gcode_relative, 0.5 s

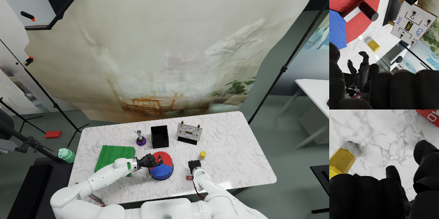R 312 -223 86, 4 23 -97, -96 26 2, 42, tips -3 -111 203, -2 -166 202, -9 -122 125, 3 -126 100, 12 -120 79. L 355 47 213, 20 -42 -89, 26 -85 46, 60, tips -39 103 222, -31 174 205, -22 124 120, -8 125 110, 5 126 101. Camera -46 -7 1296, 62 -4 -78, -10 -99 -3

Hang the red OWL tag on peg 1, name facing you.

T1 G91 G1 X-40.2 Y8.3 Z-25.0 A-3.0 B-0.3 C4.0 S45.8
T2 G91 G1 X-19.1 Y14.7 Z-18.5 A4.7 B-8.9 C-12.0 S63.6
